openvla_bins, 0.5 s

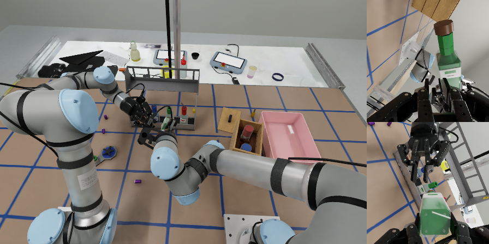R -66 29 814, -5 -27 96, 44 -87 -22, 47. L -139 7 887, 79 56 -25, 42 -80 -43, 26. Camera 949, 1 -63 -78

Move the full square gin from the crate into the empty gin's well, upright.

128 128 128 128 128 128 17 133 124 128 117 125 128 74
